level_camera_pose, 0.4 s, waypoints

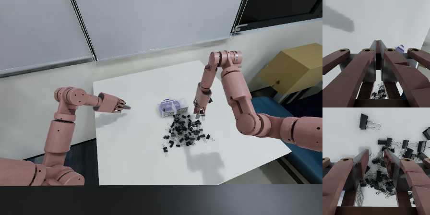R 191 599 475, 0 100 2, 15 2 -99, 28. L -189 581 510, 46 74 48, 52 -67 53, 0. Base. Camera 658, 0 75 66, 100 1 0
R548650369500600502515502401028 L453645377546574548552433553000 B500500500

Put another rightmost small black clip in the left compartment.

R542649364500600501479501402027
